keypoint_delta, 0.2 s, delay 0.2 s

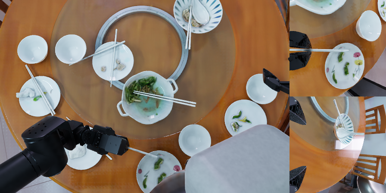R 431 787 272, -32 58 75, 92 0 39, 92. L -67 909 -4, 52 84 -17, -30 -1 -95, 5. Camera 1002, 0 98 20, 100 0 0

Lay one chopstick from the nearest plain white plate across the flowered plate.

L576496481525469473523474463
